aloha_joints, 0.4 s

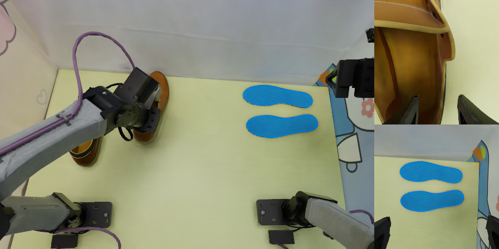R joints -12 75 91 -79 -5 -11, 276 -355 314, 46 -1 -89, -1 -100 1, 90. L joints -37 93 60 -40 1 -20, 267 101 93, 21 -18 -96, -31 -94 11, 35. Camera 55 -4 728, 29 -1 -96, -1 -100 1
[-0.654, 1.624, 1.039, -0.703, 0.018, -0.350, 0.39, -0.215, 1.308, 1.591, -1.380, -0.087, -0.188, 1.00]

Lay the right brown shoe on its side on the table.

[-0.653, 1.727, 0.993, -0.520, 0.018, -0.346, 0.38, -0.215, 1.308, 1.591, -1.380, -0.087, -0.188, 1.00]
